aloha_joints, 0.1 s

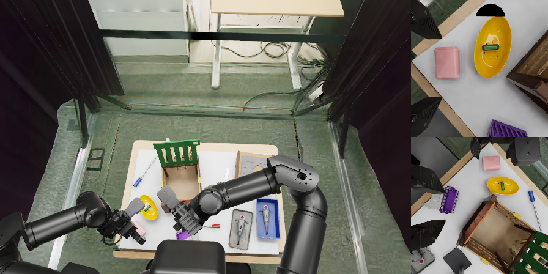R joints -98 -22 105 -127 -155 23 -68, 253 42 247, 12 12 -98, 71 -71 0, 51. L joints -67 80 -96 -130 96 61 30, 228 276 75, 2 -3 -100, -66 -75 1, 102. Camera 65 -44 1292, 47 2 -88, 4 -100 0
[-1.164, 1.392, -1.683, -2.261, 1.683, 1.066, 0.525, 0.95, -1.705, -0.386, 1.835, -2.218, -2.705, 0.401, -1.181, 0.48]

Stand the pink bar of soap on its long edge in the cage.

[-1.176, 1.365, -1.678, -2.216, 1.738, 1.098, 0.561, 0.94, -1.705, -0.386, 1.835, -2.218, -2.705, 0.401, -1.181, 0.49]
